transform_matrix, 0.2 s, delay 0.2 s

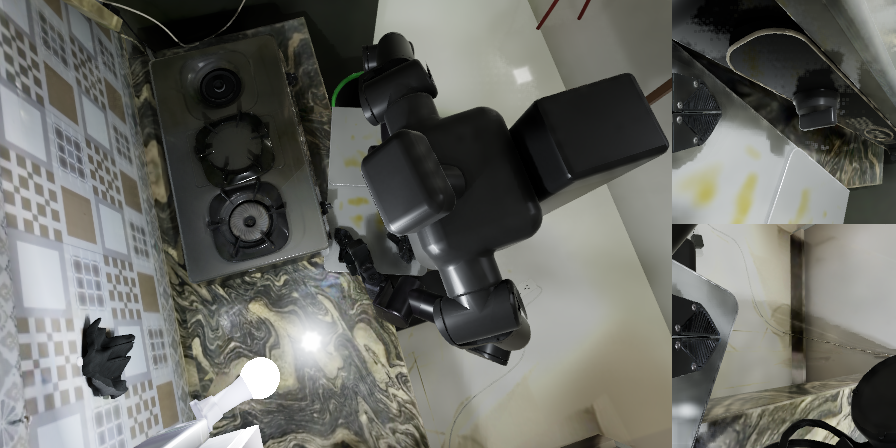R -15 45 45, 0 73 -68, 100 0 0, 0. L 163 -99 23, 18 -82 -54, -98 -21 -2, 0. Camera 256 168 1394, -7 -21 -97, -96 30 0
right matrix: 0.002 1.000 -0.002 -0.015 0.684 0.000 0.730 0.045 0.730 -0.003 -0.684 0.045; gripper: 0.000
left matrix: 0.099 -0.978 0.181 0.163 -0.534 -0.206 -0.820 -0.099 0.840 -0.015 -0.543 0.023; gripper: 0.000

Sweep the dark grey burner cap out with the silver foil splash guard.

right matrix: 0.003 1.000 -0.001 -0.004 0.683 -0.001 0.730 0.066 0.730 -0.003 -0.683 0.044
left matrix: 0.099 -0.979 0.181 0.162 -0.534 -0.205 -0.820 -0.095 0.839 -0.015 -0.543 0.017
